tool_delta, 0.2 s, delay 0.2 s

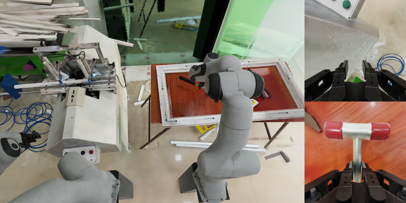R 346 1135 762, -1 100 0, -51 0 -86, 15. L -743 1061 338, 8 94 33, -80 26 -54, 30. Camera 1231, -2 87 49, 100 2 0

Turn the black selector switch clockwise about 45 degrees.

R500501493500501500486 L559499505499504509499
